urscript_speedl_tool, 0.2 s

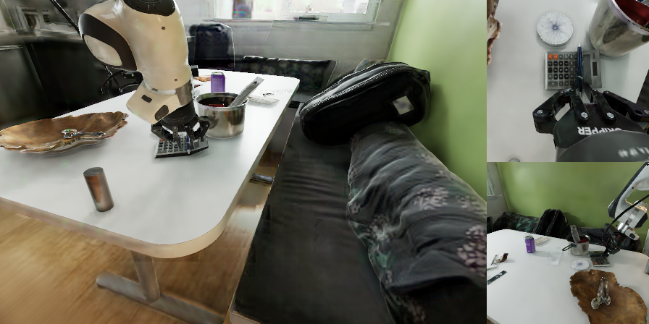R -140 282 556, -2 89 45, 98 -7 18, 29. Camera 319, 2 51 86, 100 -4 0

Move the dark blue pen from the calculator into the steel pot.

speedl(in_tool([-0.009, 0.000, 0.014, 0.00, 0.00, 0.00]), a=5)
rq_move(171)
